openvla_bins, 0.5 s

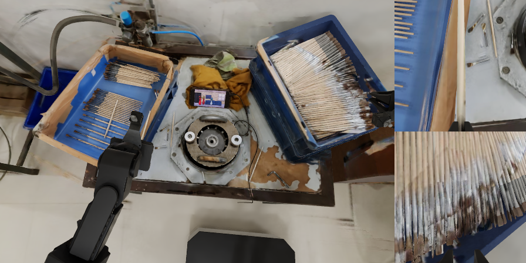R 467 -91 619, -30 -40 87, -21 -86 -47, 14. L -162 41 654, 0 -16 99, 98 22 4, 4. Base. Camera 886, 1 -29 -96

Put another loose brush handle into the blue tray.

128 128 128 128 128 128 37 78 112 133 125 125 131 0 128 128 128
